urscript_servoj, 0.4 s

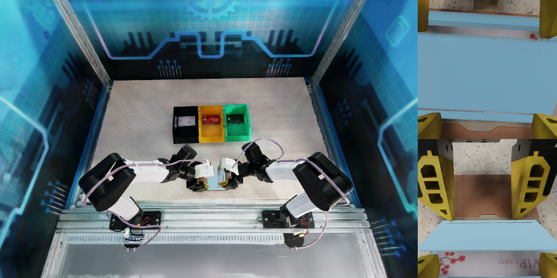R joints 34 86 22 15 -46 -39, 173 -41 43, -3 86 -52, 100 3 -1, 65. L joints -46 89 31 2 28 31, 166 22 18, 1 -67 -74, -100 -6 4, 59. Camera -166 0 942, 50 1 -86, 0 -100 -1
servoj([0.6012, 1.5034, 0.3884, 0.2663, -0.8047, -0.6735]) # right
rq_move(76) # right
servoj([-0.8044, 1.5528, 0.5336, 0.0353, 0.4812, 0.5382]) # left
rq_move(93) # left

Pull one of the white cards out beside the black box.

servoj([0.6031, 1.5180, 0.3852, 0.2047, -0.7635, -0.6768]) # right
rq_move(74) # right
servoj([-0.7992, 1.5611, 0.5044, -0.0281, 0.4791, 0.5474]) # left
rq_move(89) # left
